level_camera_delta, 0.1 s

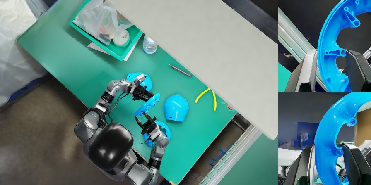R -1 934 39, -61 -44 66, 75 -5 66, 28. L 61 972 111, 80 -40 -45, -59 -66 -46, 29. Camera 1171, 0 99 14, 100 0 0

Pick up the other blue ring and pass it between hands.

R500500500500500500472 L500500500500500500471
